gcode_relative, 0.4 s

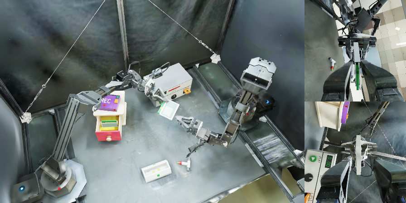R 12 -95 181, 78 63 3, -21 22 95, 30. L 106 -82 199, -85 -51 -13, -25 17 95, 10. Camera -480 242 1075, 56 -24 -80, -39 -92 0

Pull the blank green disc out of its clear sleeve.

T1 G91 G1 X-9.8 Y-7.9 Z-0.2 A0.0 B0.0 C0.2 S30.8
T2 G91 G1 X8.9 Y13.0 Z2.3 A0.5 B-0.2 C12.1 S0.0
